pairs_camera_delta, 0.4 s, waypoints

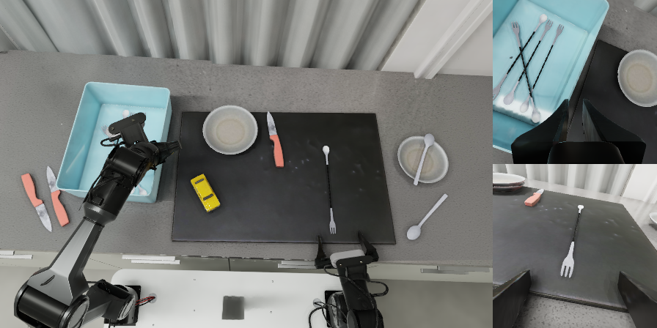R 245 196 900, -8 -72 69, 99 -14 -3, 100. L -223 -26 820, -5 -13 99, 94 -35 0, 14. Camera 921, 3 -38 -93

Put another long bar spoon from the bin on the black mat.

R: position x=+0 y=+0 z=+0 | L: position x=-114 y=+2 z=+39 rotation rx=-8.5 ry=-4.8 rz=-12.0 grip=+1
